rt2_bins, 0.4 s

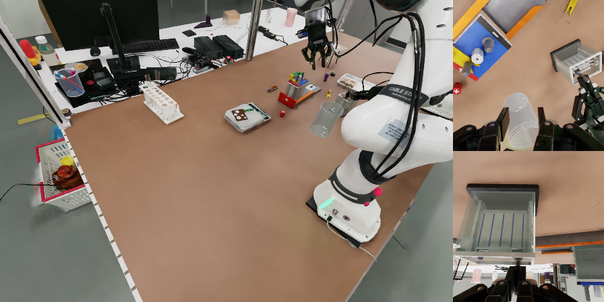R 270 17 122, 80 -25 -55, 28 96 -2, 10. L 428 136 232, -48 -2 -88, -54 -79 30, 40. Camera 4 1103 672, 47 -47 -75, -64 -76 8

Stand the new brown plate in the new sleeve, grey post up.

0 128 128 128 129 128 127 255 128 128 128 128 128 128 141
